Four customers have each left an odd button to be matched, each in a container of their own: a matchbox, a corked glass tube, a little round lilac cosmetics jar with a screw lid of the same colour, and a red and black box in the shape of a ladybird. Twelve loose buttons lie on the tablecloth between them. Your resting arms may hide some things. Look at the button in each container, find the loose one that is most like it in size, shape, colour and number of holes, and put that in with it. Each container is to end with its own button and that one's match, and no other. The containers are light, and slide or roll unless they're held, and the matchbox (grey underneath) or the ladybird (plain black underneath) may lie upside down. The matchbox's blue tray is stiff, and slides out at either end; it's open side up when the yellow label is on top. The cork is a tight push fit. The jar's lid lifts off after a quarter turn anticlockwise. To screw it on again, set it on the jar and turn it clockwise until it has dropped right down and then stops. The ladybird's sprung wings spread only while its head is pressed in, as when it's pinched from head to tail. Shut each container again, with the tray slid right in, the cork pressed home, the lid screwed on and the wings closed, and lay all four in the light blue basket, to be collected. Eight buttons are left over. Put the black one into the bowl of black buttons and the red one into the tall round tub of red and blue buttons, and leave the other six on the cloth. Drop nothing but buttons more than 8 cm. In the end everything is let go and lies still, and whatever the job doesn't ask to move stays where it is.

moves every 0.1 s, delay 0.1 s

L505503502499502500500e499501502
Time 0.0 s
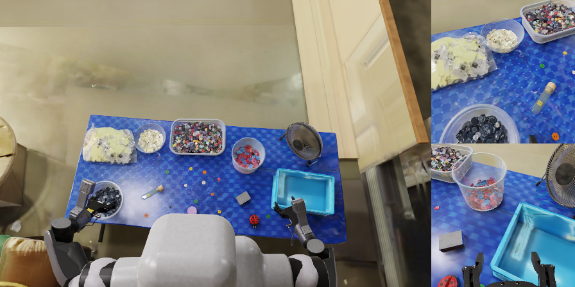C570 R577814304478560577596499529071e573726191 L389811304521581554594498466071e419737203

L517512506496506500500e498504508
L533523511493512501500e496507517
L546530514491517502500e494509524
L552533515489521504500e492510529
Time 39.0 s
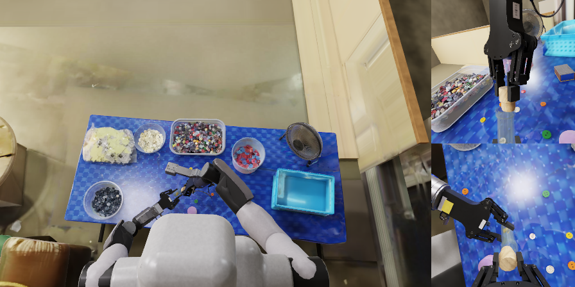C570 R469817316455589495529520594026e551746259 L462834315570532564559524423025e418745234

R509489505 L508493502502502499490
R503496503 L502500499
L499503498
L499503499
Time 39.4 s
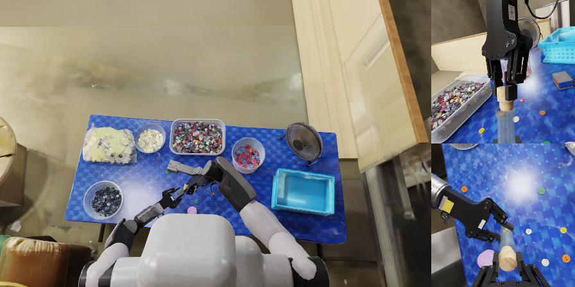C570 R472814317456590495529520594026e553746260 L465831316572529563558525422025e419745234

L499502499
L499502499
L499503499
L499503498
L498503498
L499503499
L498503499
L498503499
L498503499
R499502501 L498503499
R498504501 L498503499
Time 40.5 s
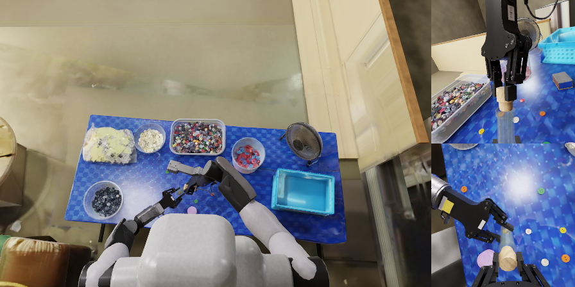C570 R472814317456590495529520594026e553746260 L465831316572529563557525422025e419745234

R496506501 L499503499
R496507500 L499502499
R496506500
R498504501
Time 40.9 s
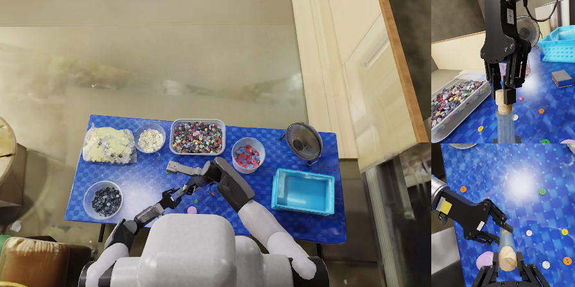C570 R470816317456590495529520594026e552746260 L464832316572530563558525422025e419745234

R499504501
R498505501 L501498501
R498506501 L501498501
R498506501e502499504
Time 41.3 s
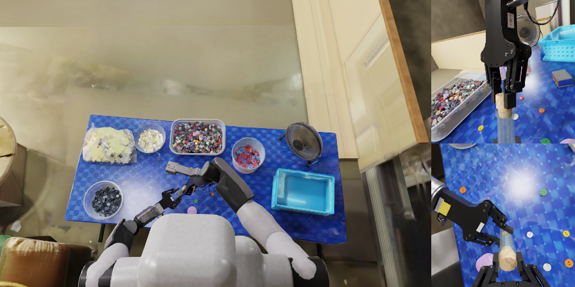C570 R470818317456590495529520594026e551746260 L464832316572530563558525422025e419745234

R499504500e503499504
R501502500 L503498500
R501502500 L503498500
R501502500 L503498500
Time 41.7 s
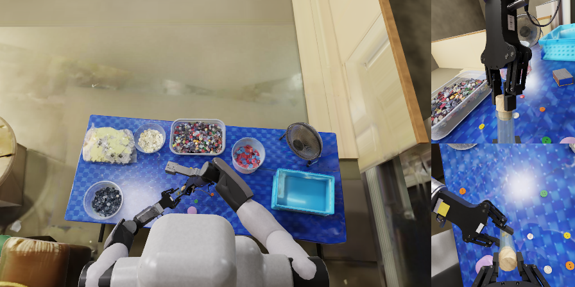C570 R469818317455589495529520594026e551746261 L464832316571531563558525422025e418745234

R501502500 L503498500
R501502501 L503498500
R501502501 L503498500
R501502500 L503498500
R501502500 L503498500
R501502500 L503499500
R501502501 L503498500
R501502501 L502498500
L502498500
R501502500500501500526 L502498500
R501502500500501500526 L502498500
R501501500500500500521
R500501500500500500505 L496504499
L496504499
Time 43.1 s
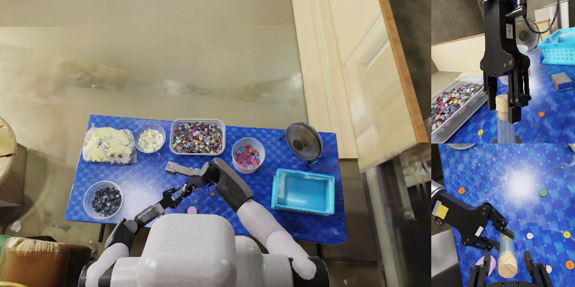C570 R469819317456590495530520593050e551746261 L465831316573529562557525422025e419745234

L497503500
L497503500
R508485501 L497502500
R515469502 L497502500
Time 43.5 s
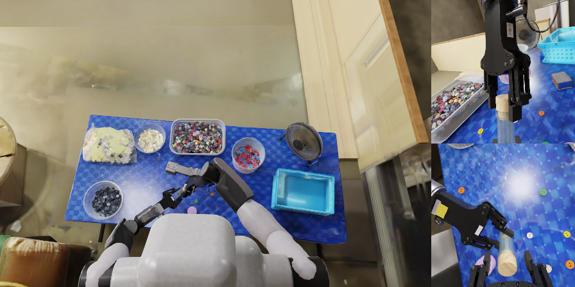C570 R470818317456590495530520593051e552746261 L465831316573529562557525422025e419745234

R511478503 L498502500
R504493503 L498502500
L497502500
L497502500
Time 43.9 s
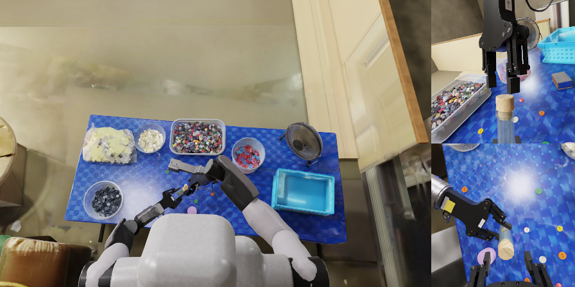C570 R473811317456590495530520593051e556746260 L465831316573529562557525422025e419745234

L498502500
L498502500
L497502500
L497502500
L498502500
L498502500
L497502500
L497502500
L498502500
R498499497500500502500e501501496 L498502500
R494497491499502509500e504504484 L497502500
R490494485499505517500e509508468 L497502500
R493490482499509522500e513508454 L498502500
R499483485501513525500e515506444 L498502500
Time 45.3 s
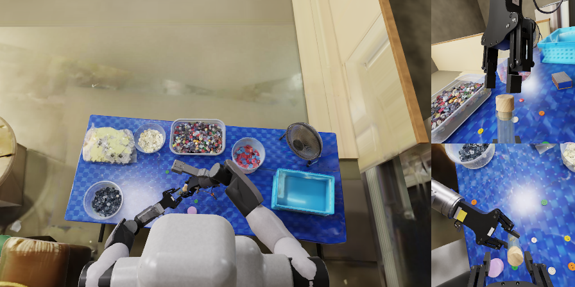C570 R469807313436577499530526592051e559747249 L465831316573529562557525422025e419745234

R512477492503518525500e517501436 L497502500
R527473499505522524500e518495433 L497502500
R540471505506524521500e518489435 L498502500
R550472507506524516500e516484441 L498502500
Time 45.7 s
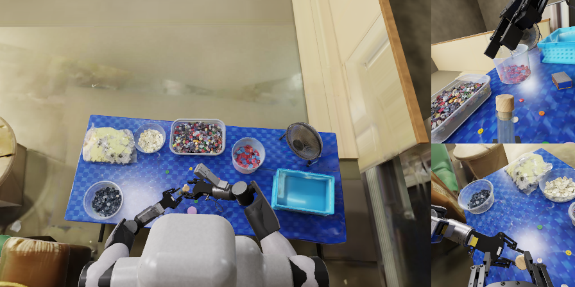C570 R477793315417548527545532583051e566746226 L465831316573529562557525422025e419745234

R552474507506522512500e514482450 L497502500
R545479505505517508500e511483462 L497502500
R529489501503511504500e507489477 L498502500
R513497500501505501500e503495490 L498502500
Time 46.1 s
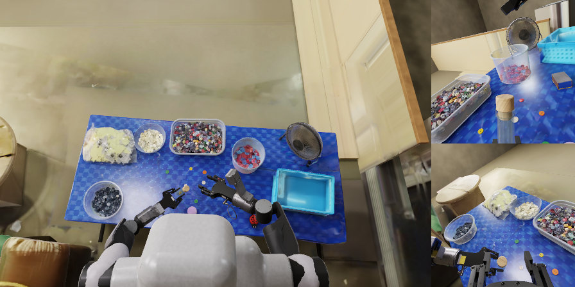C570 R492784318420535549559533574051e570741211 L465831316573529562557525422025e419745234

R503501499 L497502500
L497502500
L498502500
L498502500
L497502500
L497502500
L498502500
L498502500
L497502500
L497502500
L498502500
L498502500
L497502500
L498503501498498500490e501500500
L502504503495497498490e503501497
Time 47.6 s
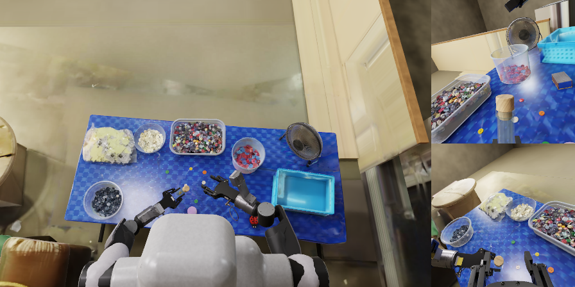C570 R494784317421534551561533572051e570740209 L465831316572529563558525422025e419745234

L507503506490495495490e505501494
L513500508485493491490e506501491
L521494505482494485490e507501489
L529485501480495479490e508501488
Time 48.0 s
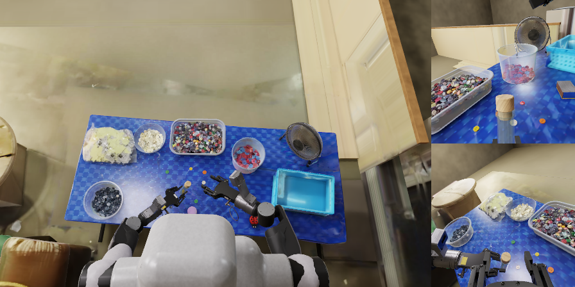C570 R494784317421534551561533572051e570740209 L471831319572533562565499424025e421746230

L534473500480497475490e508501486
L537458497481499470490e509500485
L535446497484501467490e508500485
L530439496488503467490e508500487
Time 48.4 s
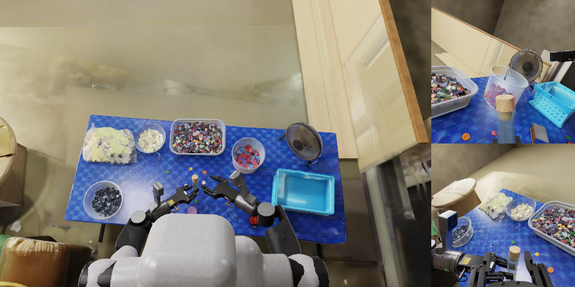C570 R494784317421534551561533572051e570740209 L486815318582516555555451432025e424746225

L521440496491503471490e506499488
L512450497494503477490e505499490
L506470497497502486490e503499494
L501489500498500495490e501500497
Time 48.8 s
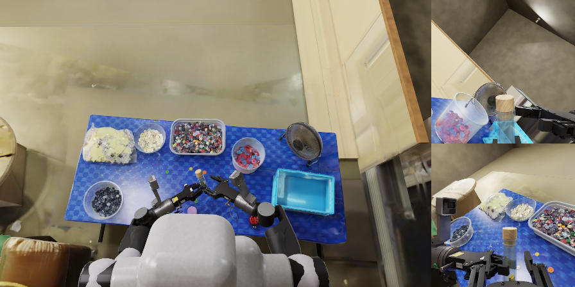C570 R494784317421534551561533572051e570740209 L492795317586494551533431436025e426746222

hold
hold
L499502500
L499502500
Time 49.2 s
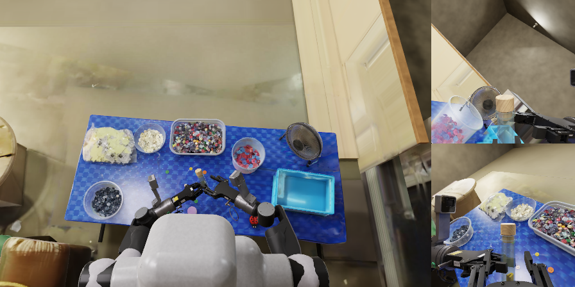C570 R494784317421534551561533572051e570740209 L493793317586492551531429436025e427746221

hold
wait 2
R495503504500500500493
R490505507500500500493
R488504508501499500495
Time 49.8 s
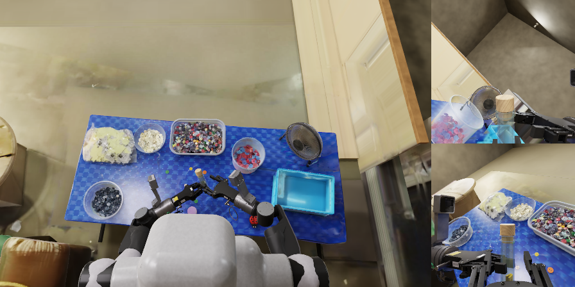C570 R493785319421534551561533572045e570741210 L492793317585492551531429437025e427746221

R490503506
R492503506
R493502505
R494501504
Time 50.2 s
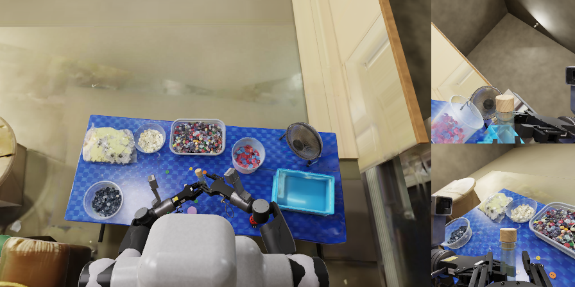C570 R490786321421534551561532573044e568742213 L492793317585492551531429437025e427746221

R495501503
R495502503
R495502503
R496501503
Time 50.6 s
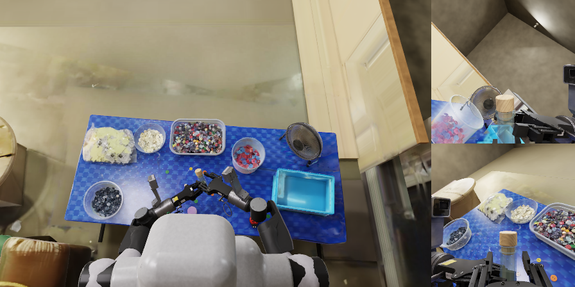C570 R488787322421534551561532573044e566743214 L492793317585492551531429437025e427746221

R497500502
hold
hold
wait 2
R500500500500500500460
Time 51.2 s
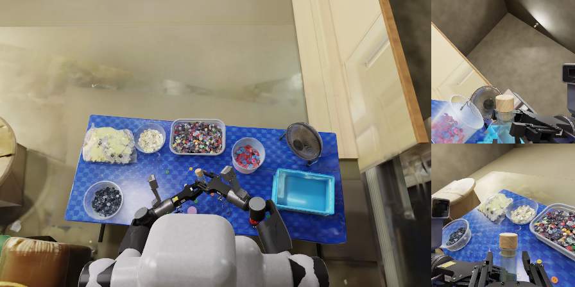C570 R487787323421534551561532573044e566744215 L492793317585492551531429437025e427746221

R500500500500501500460
R500500500500500500471
R500499499500500500476
R500499499500500500476
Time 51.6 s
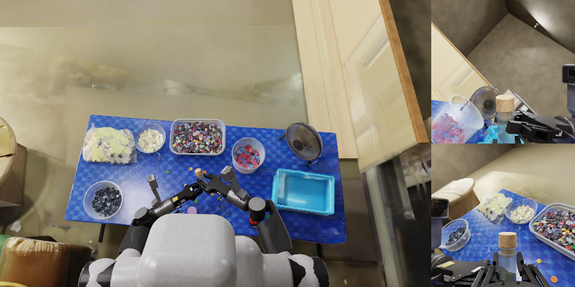C570 R487788323421534551561532572025e566744215 L492793317585492551531429437025e427746221

R500499500500500500476
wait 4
L500501499500500500538
L500501500500500500538
L500500500500500500532
L500499500501500500512
hold
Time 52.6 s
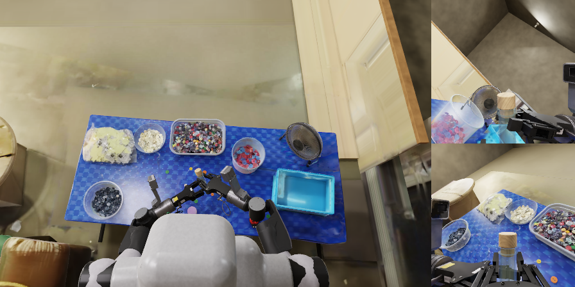C570 R487787323421534551561532572025e566744215 L492794316585492551532429437061e427746221

hold
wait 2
L498499499
L495499497
L493500496
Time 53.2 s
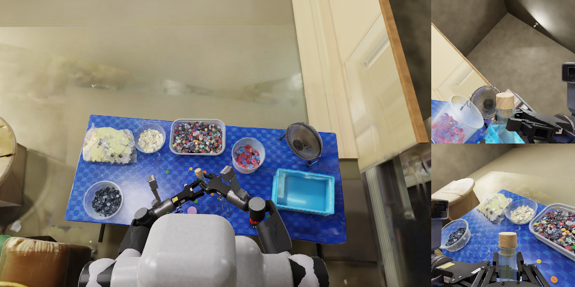C570 R487787323421534551561532572025e566744215 L492794316586492551531429436062e426746221

L493500497
L494500498
L494500498e488497501
L494500497e487497501
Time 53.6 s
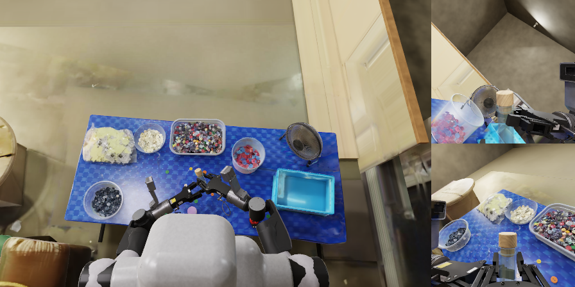C570 R487787323421534551561532572025e566744215 L489793315585491552531429437062e425745220

L496502496
L496500498
L496500498
L496500497
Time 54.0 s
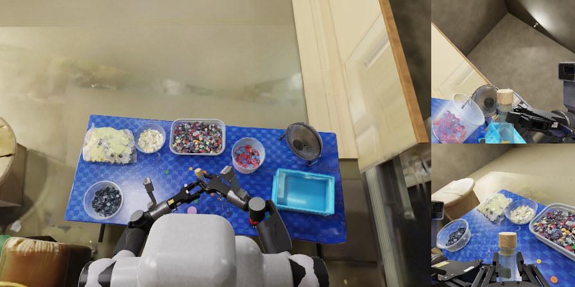C570 R487787323421534551561532572025e566744215 L488794314586492551531429436062e421744220

L495500498e490497501
L494500498e489497501
L496501497
L496500498
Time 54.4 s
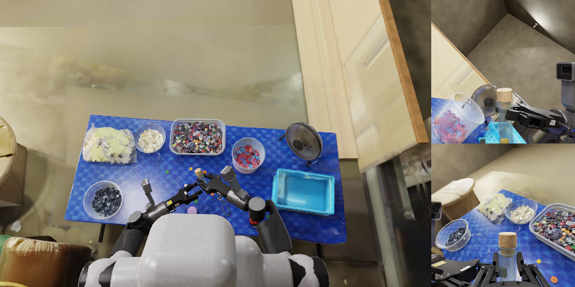C570 R487787323421534551561532572025e566744215 L486794313585492551531430436062e419744220

L496500498
L498500499
L499499500
L499499500e495499501
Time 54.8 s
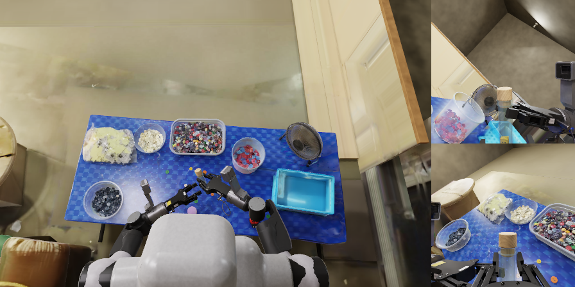C570 R487787323421534551561532572025e566744215 L486794312586492551531430436062e419743220

hold
hold
hold
hold
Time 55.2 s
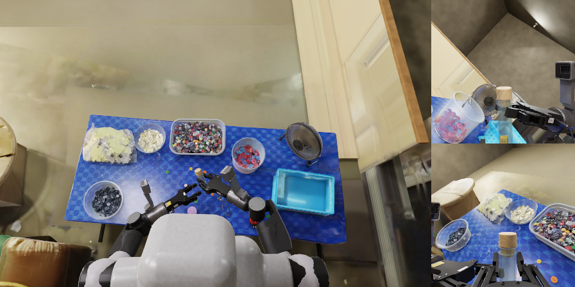C570 R487787323421534551561532572025e566744215 L485794312585492551531429436062e418743220

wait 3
R507505504498502499490e501500501
R528517515494508495490e504500502
R558532528489517490490e509499505
R585543533484523486490e513499507
R607548529481526482490e515498509
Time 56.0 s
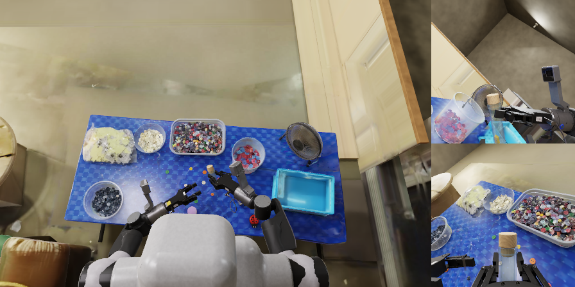C570 R504797330435548558575534556025e568743216 L485794312585492551531429436062e418743221

R622546521480528480490e516498509
R628538507479528480490e517497510
R624527493479526481490e517496510
R612516485481522482490e515496509
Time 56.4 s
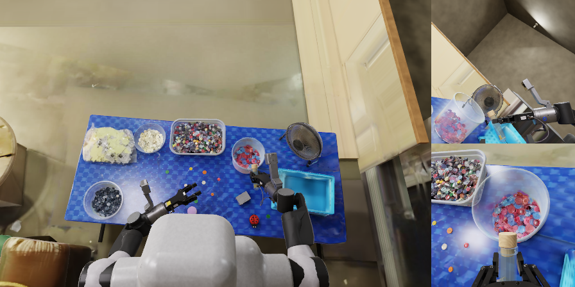C570 R553816334476580555597521511025e574742219 L485794312585492551531429436062e418743221

R593507481484518485490e513497508
R569500482488513489490e510497506
R542498488493507493490e507498504
R517498497497503497490e503499502
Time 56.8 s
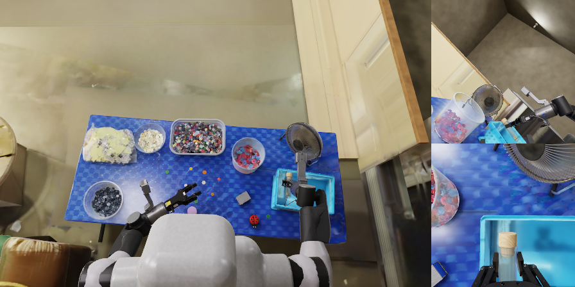C570 R587819325504592538599502486025e579741222 L485794312585492551531429436062e418743221

R504499500
hold
hold
hold
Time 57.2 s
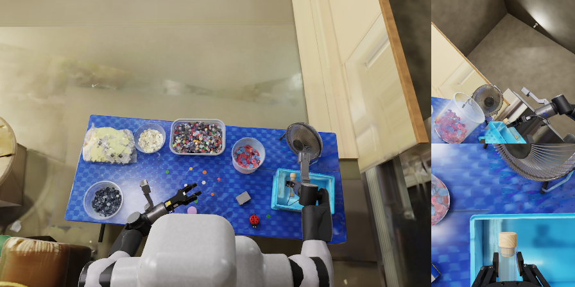C570 R589819325506593536599500484025e579741223 L485794312585492551531429436062e418743221

R501515500
R501530500
R500527498
R500526500
R500529502
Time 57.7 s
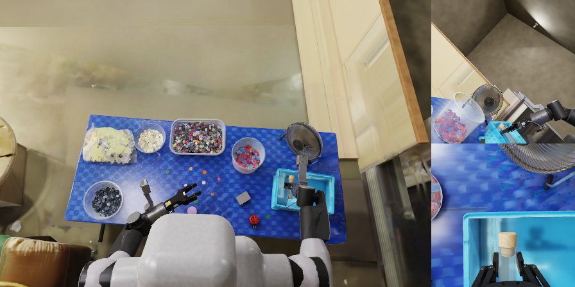C570 R590828325506593536599500484025e579741225 L485794312585492551531429436062e418743221

R499526499
R499521500
R499519501
R499517500
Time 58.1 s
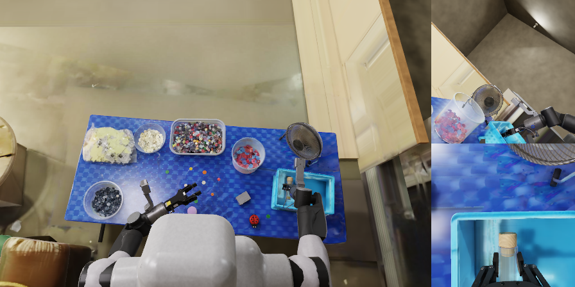C570 R590839325506593536599500484025e579742228 L485794312585492551531429436062e418743221

R498513500
R498510501
R498508501
R499507501
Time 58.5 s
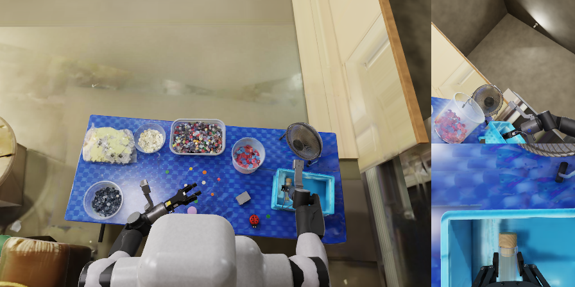C570 R590843325506593536599500484025e578743230 L485794312585492551531429436062e418743221

R499505501
R498504501
R498505501
R498506500
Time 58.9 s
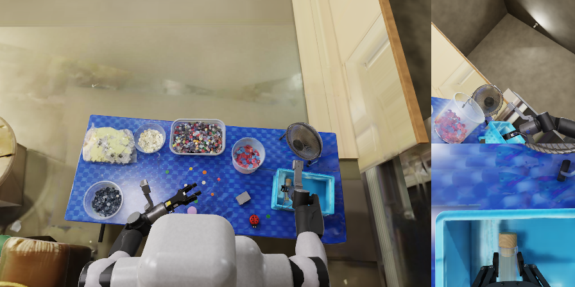C570 R590846325506593536599500484025e578743231 L485794312585492551531429436062e418743221

R499505500
R498502501
R498501501
R498500501
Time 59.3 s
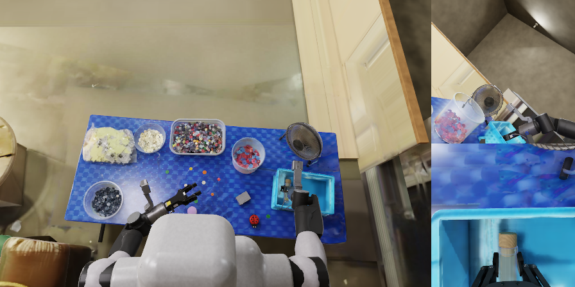C570 R590847325506593536599500484025e578743232 L485794312585492551531429436062e418743221

hold
hold
R499500501501500500514
R499500501501500500510
R499500500500500500508
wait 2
